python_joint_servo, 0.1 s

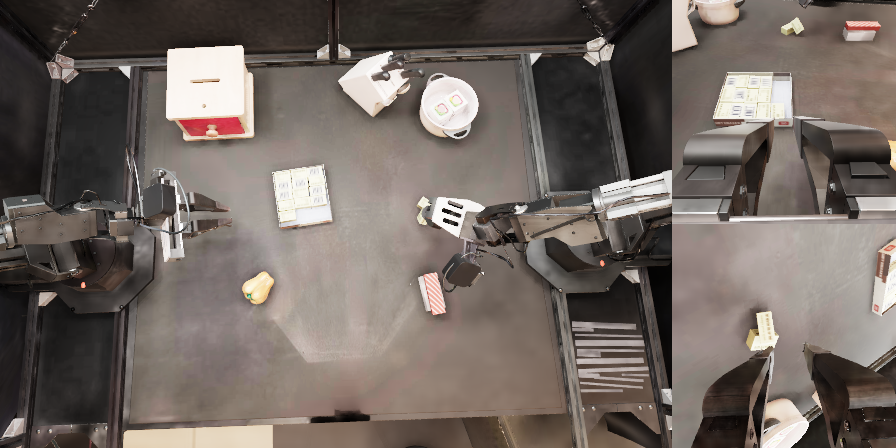R joints 5 -17 56 -37 32 -42, 49 -178 75, 27 41 -87, 20 86 47, 23. L joints 22 -43 81 53 -16 -42, 55 206 123, 10 -90 -43, -99 -11 1, 13. Camera -146 15 917, 22 -1 -98, -4 -100 0
right.servo_j([0.085, -0.290, 0.971, -0.643, 0.557, -0.739])
right.gripper.move(0.023)
left.servo_j([0.393, -0.757, 1.409, 0.918, -0.286, -0.733])
left.gripper.move(0.013)

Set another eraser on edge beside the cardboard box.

right.servo_j([0.098, -0.302, 1.013, -0.678, 0.540, -0.726])
right.gripper.move(0.022)
left.gripper.move(0.014)
